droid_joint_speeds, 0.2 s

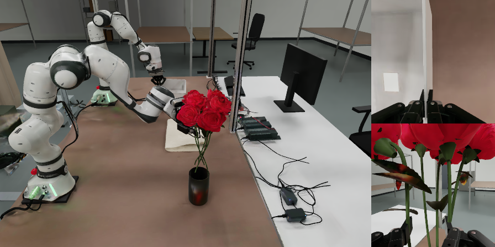R joints -12 21 29 -113 -105 92 131, 692 -607 378, 46 -89 0, -89 -46 0, 53. L joints -1 -6 -5 -152 1 151 88, 444 501 137, 8 0 -100, -100 4 -8, 4. Camera 594 -1415 886, 3 87 -50, 100 -4 0

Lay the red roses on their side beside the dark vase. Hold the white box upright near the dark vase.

[-0.11, -0.12, -0.01, 0.10, 0.10, 0.22, -0.10, 0.84, -0.21, -0.02, -0.09, -0.02, -0.08, 0.00, 0.29, 1.00]
